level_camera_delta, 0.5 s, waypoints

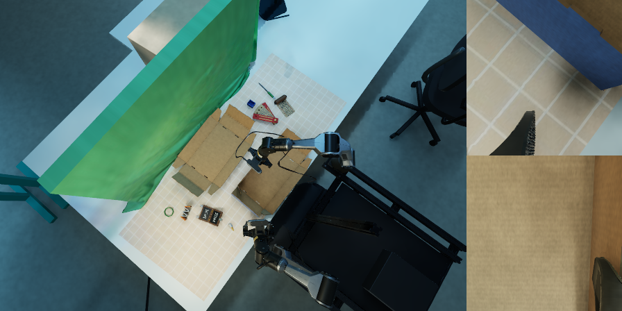R 132 1169 209, -12 97 -19, -76 3 64, 2. L 124 1150 -105, 0 88 47, 100 -2 3, 95. Camera 1218, 0 98 21, 100 0 0

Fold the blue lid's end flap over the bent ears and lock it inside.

R509507493499497496498 L505510501500501498501
